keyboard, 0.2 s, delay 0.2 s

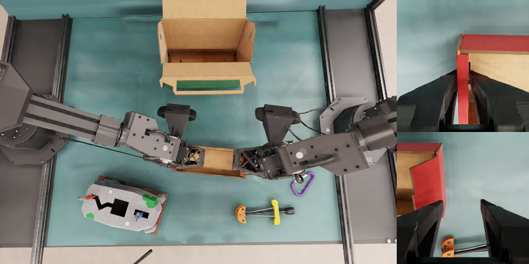R 168 592 29, 1 100 1, 99 -1 -11, 34. L -48 662 54, 0 100 1, 100 0 -10, 8. Camera 681, 2 98 19, 100 -2 0

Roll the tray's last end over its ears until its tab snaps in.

R> a18 f3 w2 j1 x1 L> d1 x8
